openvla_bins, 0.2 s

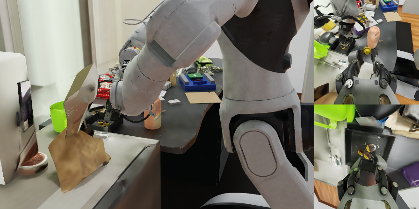R -184 53 1314, -40 89 23, 19 -17 97, 34. L -56 -13 1154, 4 3 100, 100 1 -5, 21. Camera 543, -1 -94 -35

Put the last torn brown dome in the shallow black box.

128 127 127 128 128 128 73 128 128 128 128 128 128 20
